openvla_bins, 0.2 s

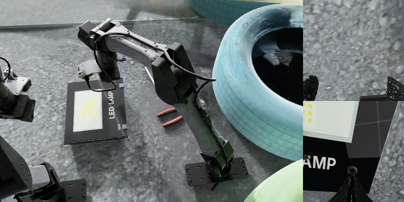R -157 -77 936, -11 46 88, -30 -86 42, 4. L -401 47 772, -9 45 89, 99 12 4, 75. Camera 850, 0 -54 -84

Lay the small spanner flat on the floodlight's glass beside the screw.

126 133 134 128 128 128 0 128 128 128 128 128 128 207
